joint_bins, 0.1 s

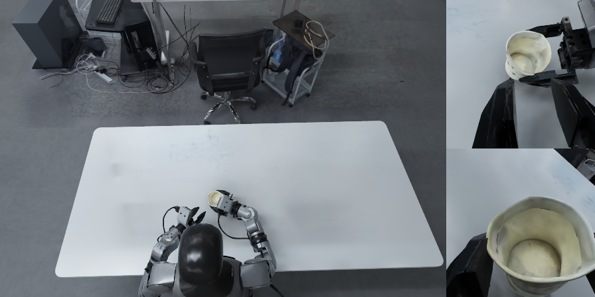R joints -24 -16 14 8 -7 -2 42, 331 -10 81, 52 80 -30, 84 -40 36, 65. L joints 1 26 -4 -48 -37 51 -4, 262 47 125, 75 -60 -29, -56 -80 21, 31. Camera -105 -48 1196, 53 0 -85, -1 -100 -1

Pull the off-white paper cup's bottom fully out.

130 126 128 129 121 115 119 196 122 125 128 127 119 136 139 47
